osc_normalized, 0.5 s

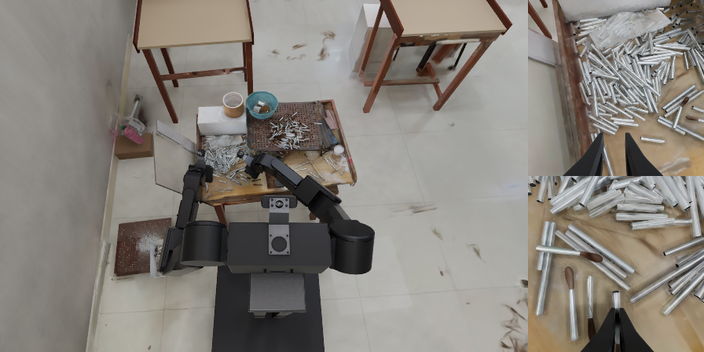R 470 107 29, 22 42 -88, 88 -47 0, 3. L 428 290 125, 69 -9 -71, -14 -99 0, 17. Camera -192 47 1263, 46 -1 -89, 0 -100 1

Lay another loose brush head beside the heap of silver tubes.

[0.001, 0.001, -0.001, 0.000, 0.000, 0.000, 1.00, 0.000, 0.000, 0.000, 0.000, 0.000, 0.000, 0.65]
